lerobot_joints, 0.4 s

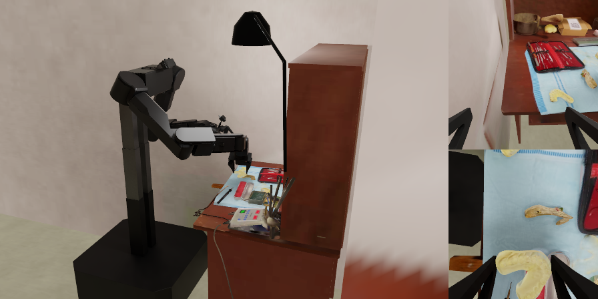R joints -57 13 70 -60 -48 56 65, 467 -8 62, -5 24 -97, 98 17 -1, 59. L joints -22 -6 3 123 5 1 -31, 333 241 124, 93 3 -35, 2 -100 -2, 100. Camera 1010 -1656 804, -33 88 -34, 93 35 0
{"right_j1.pos": -57.2, "right_j2.pos": 13.5, "right_j3.pos": 69.8, "right_j4.pos": -60.2, "right_j5.pos": -48.5, "right_j6.pos": 56.1, "right_j7.pos": 65.4, "right_grip.pos": 59, "left_j1.pos": -22.1, "left_j2.pos": -5.8, "left_j3.pos": 3.0, "left_j4.pos": 122.8, "left_j5.pos": 5.3, "left_j6.pos": 1.3, "left_j7.pos": -31.5, "left_grip.pos": 100}

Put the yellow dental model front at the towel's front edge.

{"right_j1.pos": -56.0, "right_j2.pos": 14.6, "right_j3.pos": 71.0, "right_j4.pos": -63.8, "right_j5.pos": -44.1, "right_j6.pos": 63.5, "right_j7.pos": 61.6, "right_grip.pos": 18, "left_j1.pos": -22.1, "left_j2.pos": -5.8, "left_j3.pos": 3.0, "left_j4.pos": 122.8, "left_j5.pos": 5.3, "left_j6.pos": 1.3, "left_j7.pos": -31.5, "left_grip.pos": 99}
